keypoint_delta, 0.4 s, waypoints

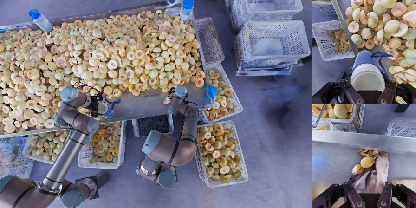R 193 1336 340, 11 99 7, -95 12 -28, 70. L -364 1086 212, 25 97 -6, 21 0 98, 83. Camera 1354, 0 98 22, 100 0 0

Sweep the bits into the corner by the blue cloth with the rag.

R536502504494501499504499497 L533504511492501459507501538
